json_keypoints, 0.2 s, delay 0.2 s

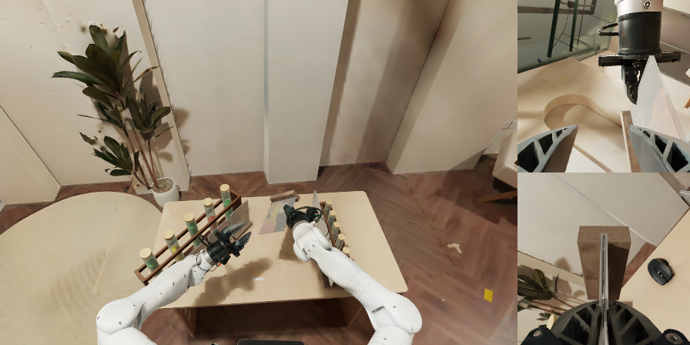R 620 -81 358, 89 21 -40, -21 -58 -78, 6. L 522 94 353, 47 -80 38, -19 -51 -84, 40. Camera -59 8 1243, 71 3 -71, 3 -100 -2
{"right": {"points": [513.1, -106.2, 405.9, 622.8, -73.2, 367.9, 617.3, -88.3, 347.6]}, "left": {"points": [465.2, 189.3, 307.1, 516.0, 78.5, 328.1, 527.3, 109.1, 377.8]}}

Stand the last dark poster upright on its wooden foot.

{"right": {"points": [509.4, -56.9, 417.4, 620.5, -25.4, 383.2, 616.5, -35.7, 366.5]}, "left": {"points": [439.7, 185.6, 282.2, 491.1, 75.3, 303.1, 502.6, 105.1, 351.5]}}
